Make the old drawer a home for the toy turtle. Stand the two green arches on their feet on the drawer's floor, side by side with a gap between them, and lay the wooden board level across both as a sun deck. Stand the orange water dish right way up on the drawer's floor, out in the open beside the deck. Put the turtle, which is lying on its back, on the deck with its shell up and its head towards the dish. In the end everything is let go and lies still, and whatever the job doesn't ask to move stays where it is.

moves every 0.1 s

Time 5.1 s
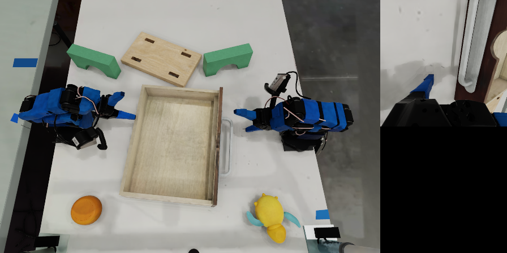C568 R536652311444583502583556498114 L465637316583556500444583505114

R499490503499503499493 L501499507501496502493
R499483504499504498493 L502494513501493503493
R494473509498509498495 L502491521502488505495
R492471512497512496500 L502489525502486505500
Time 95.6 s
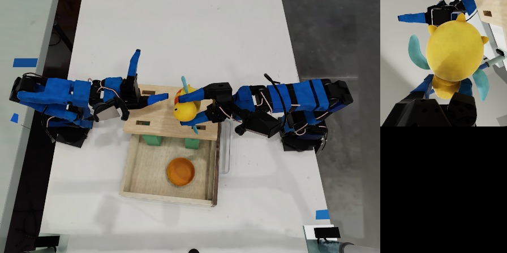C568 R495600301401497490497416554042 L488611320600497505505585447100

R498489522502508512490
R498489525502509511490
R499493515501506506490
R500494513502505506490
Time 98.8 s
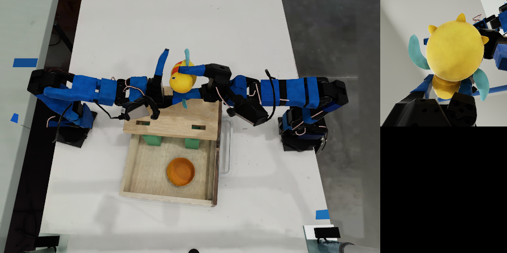C568 R493595315404474508526416548042 L502611321600499505504585447097

L500494502499499499482
L500493503500499499469
L500493503500499499479
L500492503500499499469
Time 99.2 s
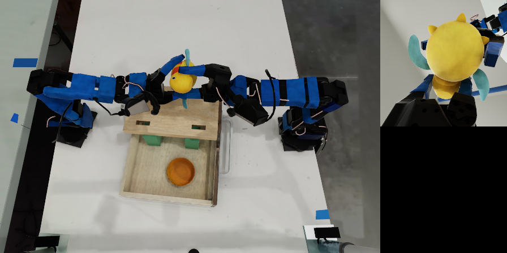C568 R493595315404474508526416548042 L502609323600497507506584447066

L500494500500500500478
L500496499500500500481
L500498498500501500481
L500499497500501500481
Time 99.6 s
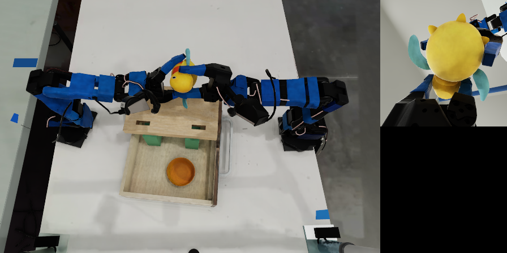C568 R493594315404473508527417548042 L502608323600498508506584447065

L500498497
L500498498
R499502499 L500499498
hold
hold
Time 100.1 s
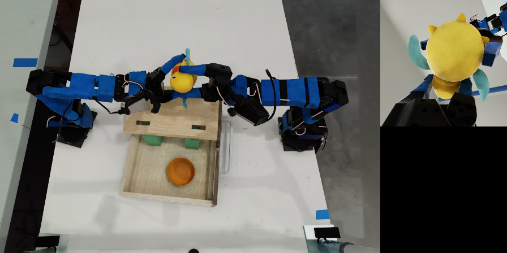C568 R493594315404473508527417548042 L502608323600498508506584447065

R501497501500501501527
R502495503500501500527
R501497502500501500522
R500501502500501499505 L499497500
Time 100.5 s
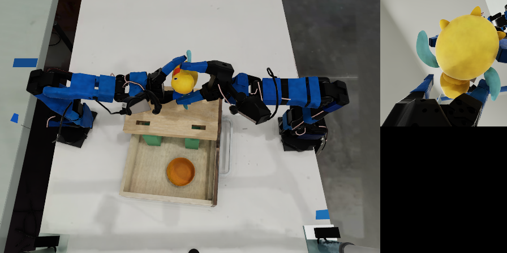C568 R494592316405471508529417548067 L502610323600501508504584447065

R500502501 L499497500
R500502501 L500498500
R499503501 L500498500
R499503501 L500498500
R500502501
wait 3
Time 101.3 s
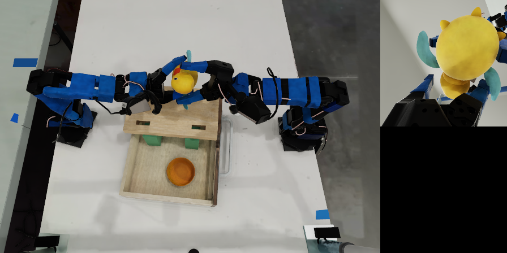C568 R494592316405471508529417548067 L502610323600501508504584447065

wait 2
R508502499 L495499499500500505490
R517504499 L490499499500500509490
R525508497500500496500 L487501500502500514490
R528514496499500491500 L486506500504500519490
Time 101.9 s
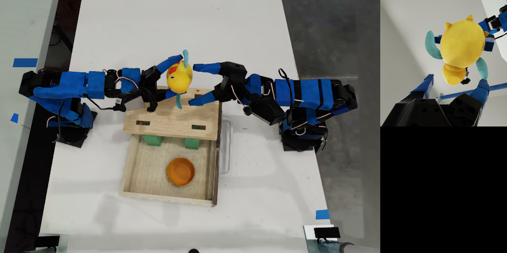C568 R502594316404475509526416548067 L498610323598516507490584447065

R524512495499499489500 L488507499506501519490
R517513495499499488500 L491506499507502518490
R515512494499498488500 L493508500508503518490
R515511494499498488500 L493507500509504517490
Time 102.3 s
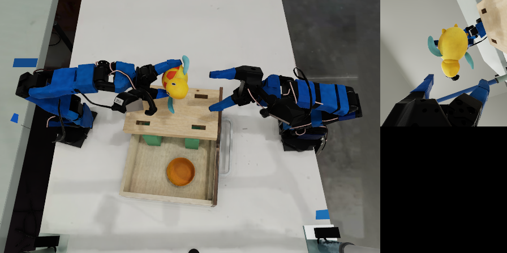C568 R510599315401493509510414549067 L494612322591541507466583455065

R515511493499498488500 L494509499509505518490
R514511493499497488500 L496511500509505518490
R515510493499497488500 L497513500509506518490
R515509492499497488500 L497512500508506518490
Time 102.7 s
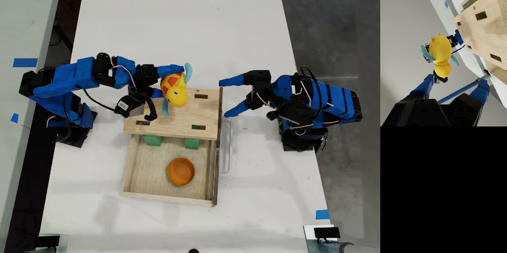C568 R516606314401515508491414551067 L492616322579561506443576469065

R515508492499497489500 L496512500508507518490
R515507492500496490500 L496513500508508518490
R515507493500496490500 L496514500506507519490
R514507493499496490500 L496514500505507518490
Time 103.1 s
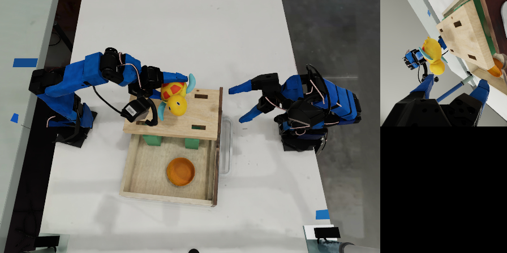C568 R523611312406533505474418551067 L490620321562579505423561482065

R514507492499496490500 L496515500505507518490
R513506492499496491500 L496516501504507518490
R509502495500497495500 L498512501502504512490
R503499497 L499509501501502508490
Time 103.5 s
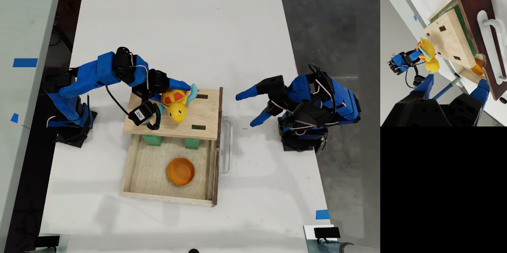C568 R527614310410544502463422551067 L489625321546589504412546490065

R501498497 L497511501500501509490
R500497497 L497512501500500509490
R500498497 L498510501500501507490
R500498498 L498510501500501507490
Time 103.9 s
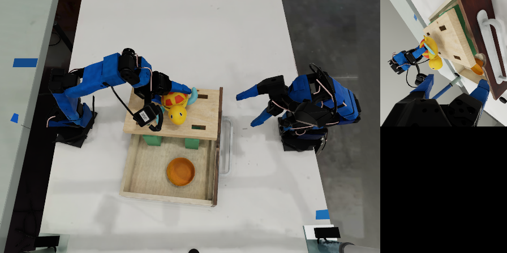C568 R527613310410544502463422551067 L488628321539592503408539491065

R500498498 L497511501500501508490
R500499498 L497510501500500507490
L498506501500500505490
L498503501
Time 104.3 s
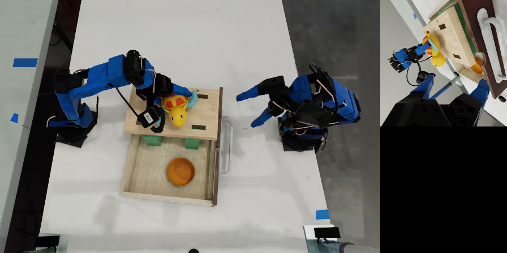C568 R527613310410544501463422550067 L488630321533594503406534491065

L499502501
L498503501
L498504501
L498504501
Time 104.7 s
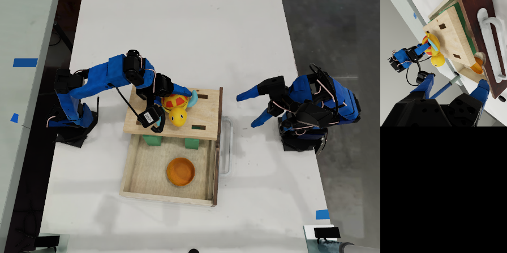C568 R527613310410543501463422550067 L488630321533594503406533491065

L499503501
L499503501
hold
hold
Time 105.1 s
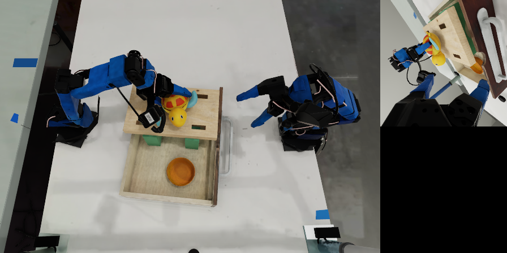C568 R527613310410543501463422550067 L488630321532595503406532491065

hold
hold
L497501500500500500526
L494502500500500500526
L496501500500500499521
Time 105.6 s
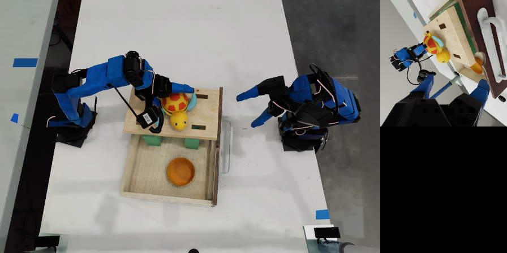C568 R527613310410543501463422550067 L486631321531595503405531491087

L499501500500500500506
hold
hold
hold
L497491500500500495500
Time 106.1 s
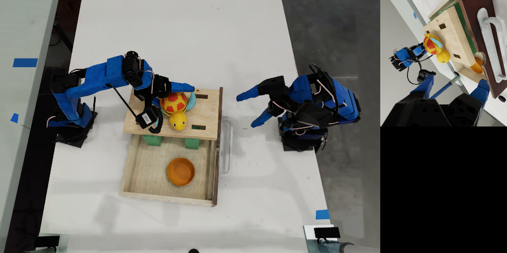C568 R527613310410543501463422550067 L486631321531595503405531491090

L494482500500500491500
L488475500501500485500
L483473499501500482500
L477476498501500481500
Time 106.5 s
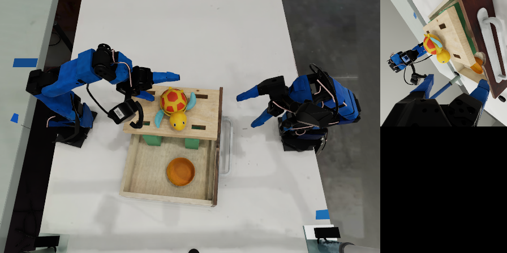C568 R527613310410543501463422550067 L480620321552585505415553492090

L474482499501500481500
L479489499501500486500
L487494499500500492500
L491495499500500494500
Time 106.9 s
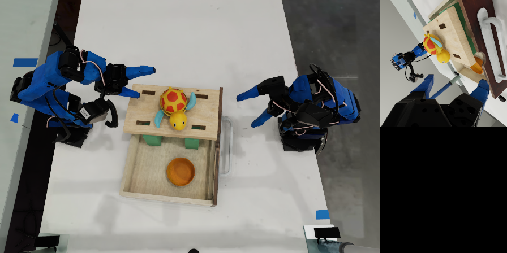C568 R527613310410543501463422550067 L473616320566574506426567493090

L493496499500500495500
L494497500500500496500
L494496499500500496500
L494496499500500495500
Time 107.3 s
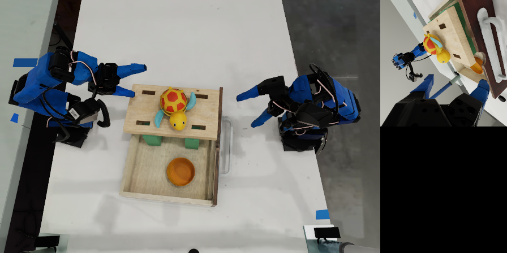C568 R527613310410543501463422550067 L471614320570571506430571493090

L494497499500500496500
L496498500
hold
hold
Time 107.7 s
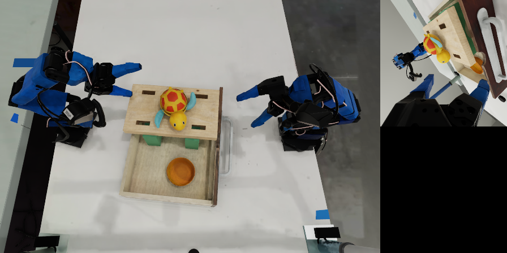C568 R527613310410543501463422550067 L469613320573568506432573493090

hold
hold
hold
hold
hold
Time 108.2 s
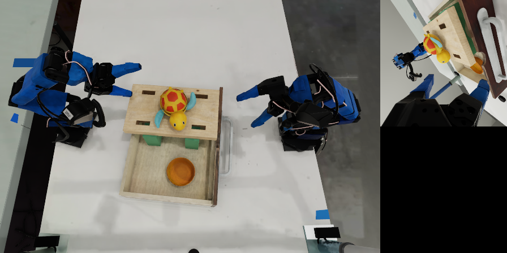C568 R527613310410543501463422550067 L469613320573568506432573493090

hold
hold
hold
hold
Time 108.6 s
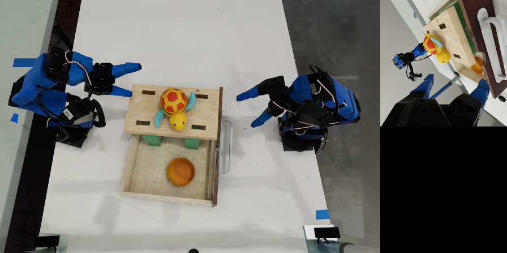C568 R527613310410543501463422550067 L469613320573568506432573493090

hold
hold
hold
hold
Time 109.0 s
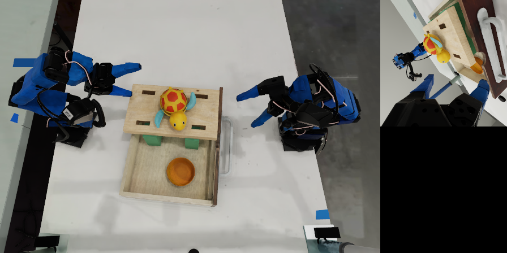C568 R527613310410543501463422550067 L469613320573568506432573493090

done
